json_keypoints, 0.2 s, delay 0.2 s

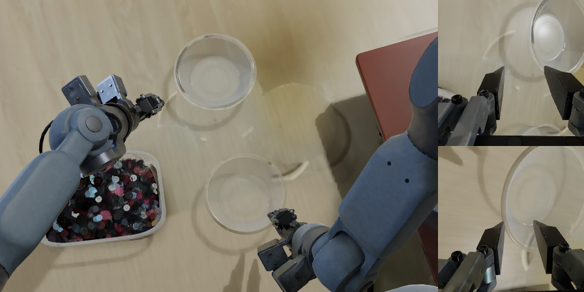R 292 -86 93, 43 17 -88, 83 30 47, 30. L 560 75 147, 33 -40 -85, 15 -87 47, 39. Camera 110 79 1428, 26 -8 -96, -29 -96 0
{"right": {"points": [239.7, -106.4, 199.6, 271.1, -93.8, 81.8, 312.7, -79.0, 105.0]}, "left": {"points": [520.1, 123.7, 249.3, 564.8, 49.6, 161.0, 555.6, 101.1, 133.1]}}

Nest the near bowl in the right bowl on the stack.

{"right": {"points": [225.6, -107.3, 199.7, 256.5, -94.9, 81.7, 298.2, -79.9, 104.8]}, "left": {"points": [520.0, 123.8, 249.4, 564.7, 49.1, 161.4, 555.4, 101.9, 132.8]}}
